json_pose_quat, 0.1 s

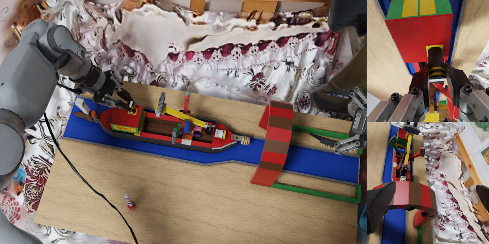R 492 -212 470, 47 73 -50, 86 -26 43, 91. L 605 213 254, -10 -57 -82, 99 -16 -1, 19. Camera 106 59 1290, 40 1 -92, 3 -100 0
{"right": {"position": [0.492, -0.212, 0.470], "rotation": [0.120, -0.626, -0.597, -0.486], "gripper": 0.091}, "left": {"position": [0.605, 0.213, 0.254], "rotation": [0.191, 0.726, 0.618, -0.233], "gripper": 0.019}}

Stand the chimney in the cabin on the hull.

{"left": {"rotation": [0.190, 0.726, 0.618, -0.233], "gripper": 0.031}}
